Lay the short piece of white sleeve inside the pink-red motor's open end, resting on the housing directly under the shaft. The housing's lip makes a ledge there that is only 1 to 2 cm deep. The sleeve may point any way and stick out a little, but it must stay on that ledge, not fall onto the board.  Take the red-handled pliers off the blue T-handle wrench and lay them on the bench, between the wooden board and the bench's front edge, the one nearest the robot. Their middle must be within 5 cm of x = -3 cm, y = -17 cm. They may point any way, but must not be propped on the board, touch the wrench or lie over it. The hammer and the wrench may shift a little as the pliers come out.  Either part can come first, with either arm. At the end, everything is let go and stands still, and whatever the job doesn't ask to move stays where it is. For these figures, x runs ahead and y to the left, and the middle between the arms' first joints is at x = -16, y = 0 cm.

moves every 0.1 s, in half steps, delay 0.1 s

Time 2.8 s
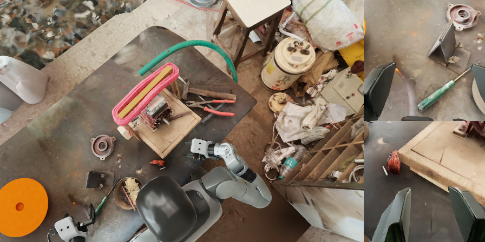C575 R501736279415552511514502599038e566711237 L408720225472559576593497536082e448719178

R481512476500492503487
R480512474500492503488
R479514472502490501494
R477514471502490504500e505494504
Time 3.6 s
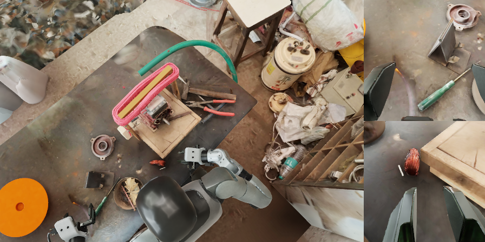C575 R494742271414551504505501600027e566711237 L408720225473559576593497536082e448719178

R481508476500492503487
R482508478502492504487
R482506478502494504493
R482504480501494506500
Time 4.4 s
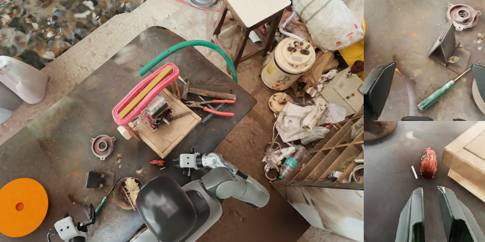C575 R490746266413549498498500600014e565713238 L408720225473559576593497536082e448719178

R489500485
R487498487501496506500
R487498487501496506500
R489498488499496504500
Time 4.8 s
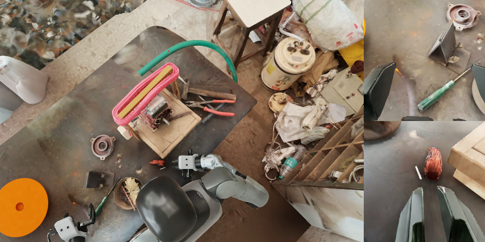C575 R489747265413549497497500600014e564714238 L408720225473559576593497536082e448719178

R489496488
R489496488500496503500
R490498487
R490498487
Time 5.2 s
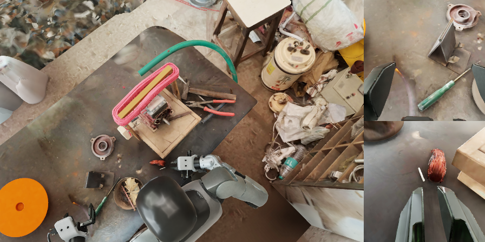C575 R488748264413549496495500600014e564715238 L408720225473559576593497536082e448719178

R490498487499496504500
R489498488499496504500
R489496488501496506500
R487496487
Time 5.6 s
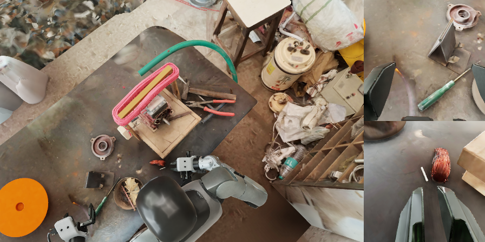C575 R487749263413549495494500600014e563715238 L408720225473559576593497536082e448719178

R490494490
R492494491
R494492492
R494492492
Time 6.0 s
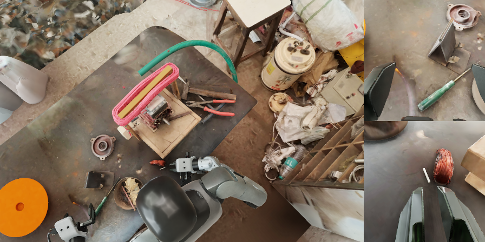C575 R486749262413548495494499600014e563715238 L408720225473559576593497536082e448719178

R495492493
R495492493
R495492493
R495492493
R495492493
R495492493
R495492493
R495492493
R495492493
R494492495
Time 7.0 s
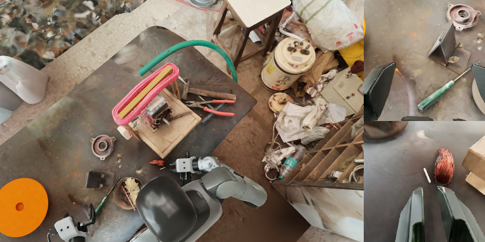C575 R486749262412548495494499600014e563715238 L408720225473559576593497536082e448719178

R495494496
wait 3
R497500500
R496504499
R494506501
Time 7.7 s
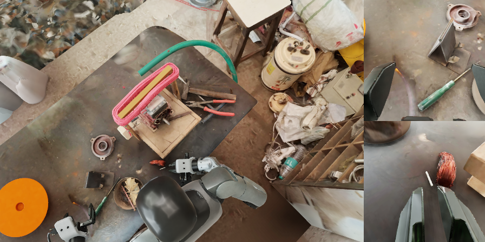C575 R486748261412547494493499600014e563715238 L408720225473559576593497536082e448719178

R496510499
R496508499
R496508499
R494508501
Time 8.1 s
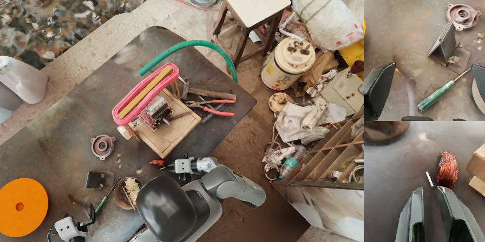C575 R485750261412547494493499600014e562716238 L408720225473559576593497536082e448719178

R494508501
R496510499
R496508499
R496508499
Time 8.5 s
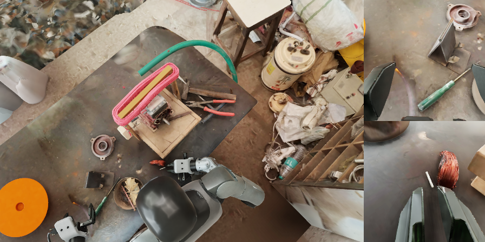C575 R484751261412547494493499600014e562717238 L408720225473559576593497536082e448719178

R494508501
R496508499
R494508498
R496508499
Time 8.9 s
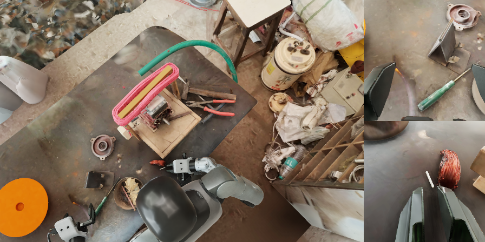C575 R483752261412547494493499600014e561718239 L408720225473559576593497536082e448719178

R494510501
R497510500
R497508500
R498508499
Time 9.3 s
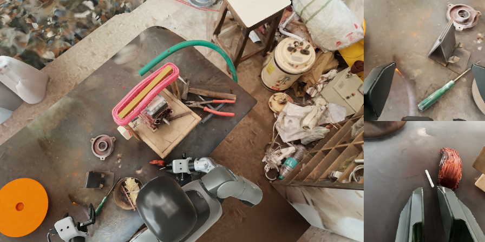C575 R483753261412547495493499600014e560718239 L408720225473559576593497536082e448719178

R498508499
R500510500
R502512501
R500500500500500500500
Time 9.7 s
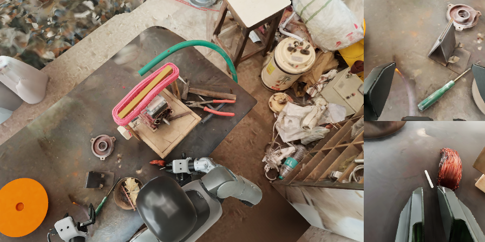C575 R482754261411546495493498600014e560719239 L408720225473559576593497536082e448719178

R500500500
hold
hold
hold
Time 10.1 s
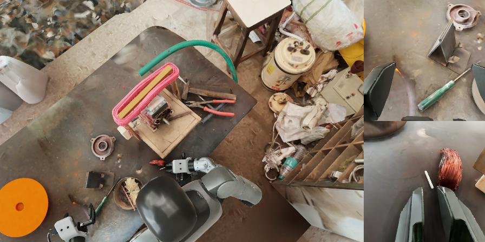C575 R482754261411546495493498600014e560719239 L408720225473559576593497536082e448719178

R498502496
R497502495
R495502496
R494502495
R493502496
R494502498
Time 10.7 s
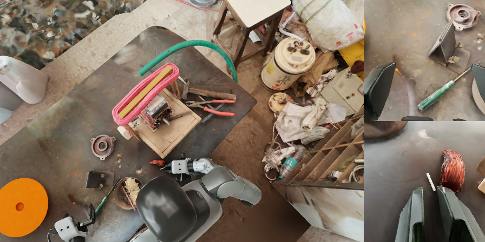C575 R481754261411546495493498600014e559719239 L408720225473559576593497536082e448719178

R494502498
R493502499
R493502499
R493502499
